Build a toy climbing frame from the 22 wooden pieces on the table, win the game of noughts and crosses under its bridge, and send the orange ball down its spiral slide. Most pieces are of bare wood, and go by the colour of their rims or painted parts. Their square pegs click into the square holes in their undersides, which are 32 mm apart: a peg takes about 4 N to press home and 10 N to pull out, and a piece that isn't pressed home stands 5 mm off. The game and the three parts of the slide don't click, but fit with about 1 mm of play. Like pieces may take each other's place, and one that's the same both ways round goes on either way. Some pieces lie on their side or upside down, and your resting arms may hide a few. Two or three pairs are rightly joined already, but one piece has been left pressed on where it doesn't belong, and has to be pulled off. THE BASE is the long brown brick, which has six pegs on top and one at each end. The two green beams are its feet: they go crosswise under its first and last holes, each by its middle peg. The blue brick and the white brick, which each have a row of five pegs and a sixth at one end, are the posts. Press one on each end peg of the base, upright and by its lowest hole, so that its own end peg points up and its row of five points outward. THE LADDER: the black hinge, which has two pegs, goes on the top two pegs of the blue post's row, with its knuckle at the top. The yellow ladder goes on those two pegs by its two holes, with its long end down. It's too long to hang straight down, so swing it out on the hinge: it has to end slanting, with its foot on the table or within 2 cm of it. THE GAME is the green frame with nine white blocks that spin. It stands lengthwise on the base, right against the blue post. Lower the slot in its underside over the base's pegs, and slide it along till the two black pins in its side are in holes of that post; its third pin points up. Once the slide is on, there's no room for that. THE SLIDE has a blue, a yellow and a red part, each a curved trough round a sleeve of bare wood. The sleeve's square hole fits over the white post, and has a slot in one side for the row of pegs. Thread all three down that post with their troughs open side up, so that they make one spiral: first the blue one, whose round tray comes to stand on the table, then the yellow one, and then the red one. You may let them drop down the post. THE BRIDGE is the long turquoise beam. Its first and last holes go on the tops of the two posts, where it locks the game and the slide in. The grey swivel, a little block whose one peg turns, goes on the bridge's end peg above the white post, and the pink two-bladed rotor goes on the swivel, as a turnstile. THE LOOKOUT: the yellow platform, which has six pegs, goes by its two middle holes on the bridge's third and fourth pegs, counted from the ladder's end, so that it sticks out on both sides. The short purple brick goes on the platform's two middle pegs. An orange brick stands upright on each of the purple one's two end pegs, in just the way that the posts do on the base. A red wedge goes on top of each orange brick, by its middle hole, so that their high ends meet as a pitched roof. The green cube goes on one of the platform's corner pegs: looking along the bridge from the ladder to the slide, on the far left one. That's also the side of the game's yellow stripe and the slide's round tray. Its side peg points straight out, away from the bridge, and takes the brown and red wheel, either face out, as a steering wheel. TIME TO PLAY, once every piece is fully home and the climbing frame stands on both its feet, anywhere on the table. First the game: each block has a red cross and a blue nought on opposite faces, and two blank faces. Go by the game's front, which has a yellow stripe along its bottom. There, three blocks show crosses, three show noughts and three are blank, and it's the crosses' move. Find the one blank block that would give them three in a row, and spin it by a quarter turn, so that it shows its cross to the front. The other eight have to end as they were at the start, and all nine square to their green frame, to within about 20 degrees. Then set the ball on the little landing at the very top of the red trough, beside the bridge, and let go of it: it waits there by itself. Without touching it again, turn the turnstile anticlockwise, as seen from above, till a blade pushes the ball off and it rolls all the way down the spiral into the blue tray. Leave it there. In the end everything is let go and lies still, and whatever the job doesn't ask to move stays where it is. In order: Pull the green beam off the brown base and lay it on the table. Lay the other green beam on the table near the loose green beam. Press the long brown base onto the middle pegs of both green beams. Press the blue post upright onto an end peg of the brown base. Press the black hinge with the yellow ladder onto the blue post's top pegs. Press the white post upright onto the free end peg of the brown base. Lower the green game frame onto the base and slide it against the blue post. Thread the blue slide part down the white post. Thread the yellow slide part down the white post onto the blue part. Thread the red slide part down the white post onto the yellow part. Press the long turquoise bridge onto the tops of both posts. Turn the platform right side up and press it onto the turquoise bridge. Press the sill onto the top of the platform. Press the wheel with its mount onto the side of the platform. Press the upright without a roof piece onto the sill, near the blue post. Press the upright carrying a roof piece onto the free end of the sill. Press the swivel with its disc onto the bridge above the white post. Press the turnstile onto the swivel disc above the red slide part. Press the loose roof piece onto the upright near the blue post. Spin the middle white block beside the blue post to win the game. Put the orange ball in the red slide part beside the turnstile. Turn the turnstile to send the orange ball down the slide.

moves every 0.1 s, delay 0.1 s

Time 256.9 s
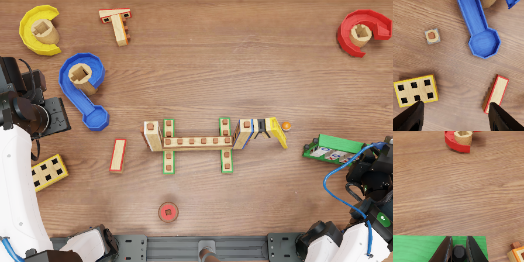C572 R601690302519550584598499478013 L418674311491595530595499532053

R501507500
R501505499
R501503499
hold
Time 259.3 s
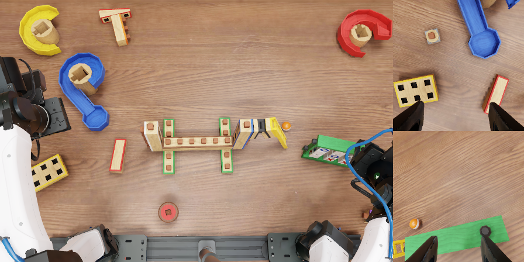C572 R595681299512571569587526459036 L418674311491595530595499532053

R500495499489523513500
R501494499489524511500
R502494498489525509500
R502493497489526507500
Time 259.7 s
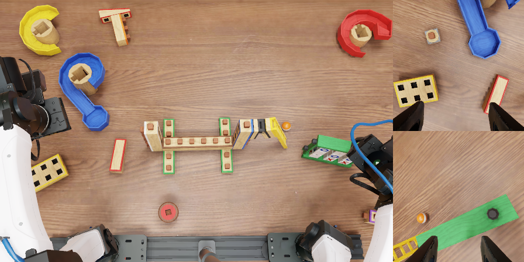C572 R593681299511581558576531443036 L418674311491595530595499532053

R502492497489527505518
R502492498489528503518
R503491499490529501509
R504491499491530499500
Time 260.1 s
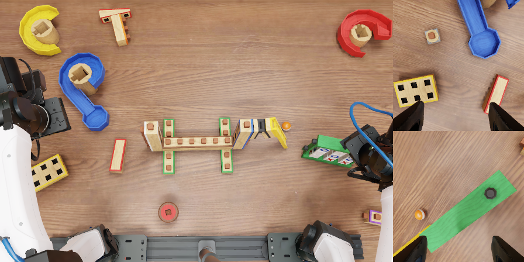C572 R590681299513591539557525422053 L418674311491595530595499532053

R504491500492530497500
R504490501492530495500
R503490503493531493500
R503491505494531491500
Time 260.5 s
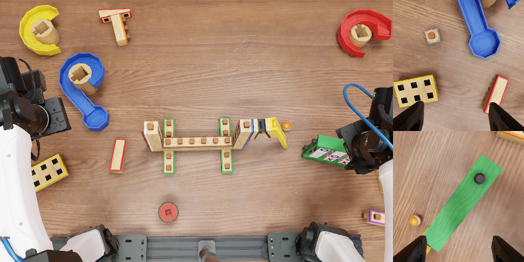C572 R587681299520596521536513408054 L418674311491595530595499532053

R502494507496531490500
R501496508497531489500
R499498508498530487500
R498498509499529486500
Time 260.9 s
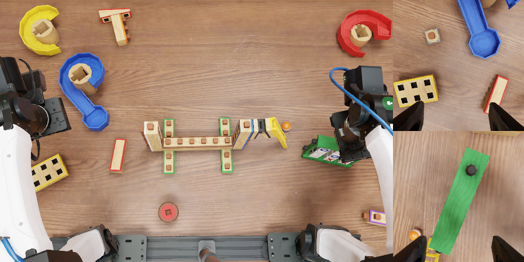C572 R585681301530595505512502401054 L418674311491595530595499532053

R498500509500528483500
R498501510501527482500
R501499508502520485500
R506500505504514489500
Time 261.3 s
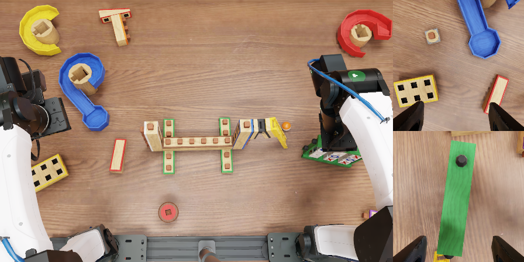C572 R582683303540591492491495401054 L418674311491595530595499532053

R509500502504508492500
R510502501503504494500
R510505498501502494500
R510507496499502495500
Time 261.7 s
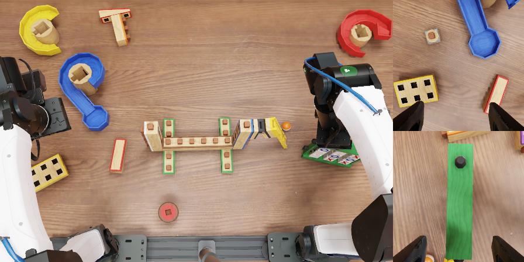C572 R582684305544589490480499402054 L418674311491595530595499532053

R510508493498502495500
R511508494498502495500
R511506494498502495500
R510504495498501495500
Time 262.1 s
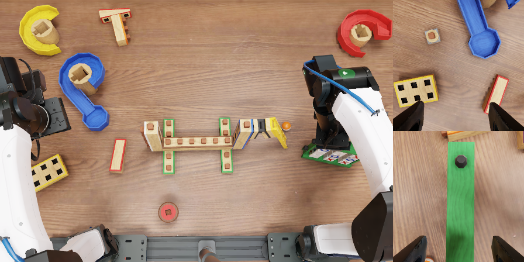C572 R583686305544589490479500402054 L418674311491595530595499532053

R508502495498501495500
R508502494498501495500
R508502495498501496500
R508502495498501496500
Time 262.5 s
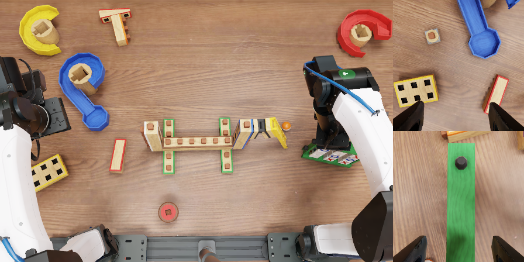C572 R583687305545589490479500402054 L418674311491595530595499532053

R506501496499501496500
R504501497
R502500499
hold
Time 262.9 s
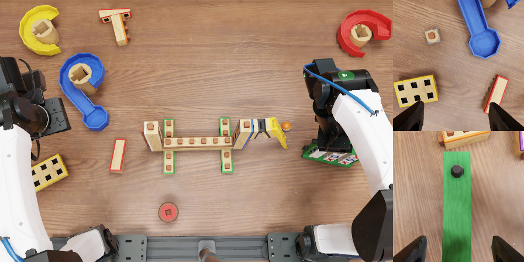C572 R585687303548587488478499402054 L418674311491595530595499532053

hold
hold
hold
R505509500
R509516500
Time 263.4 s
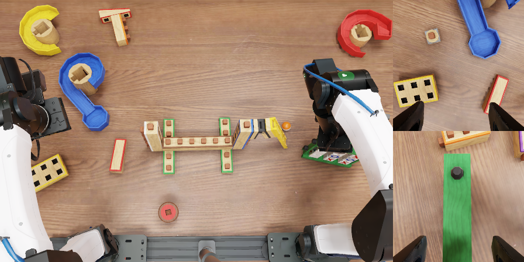C572 R585687303548587489478500403054 L418674311491595530595499532053

R510514498
R509512497497498501500
R508512498497497501500
R507512497497497501500
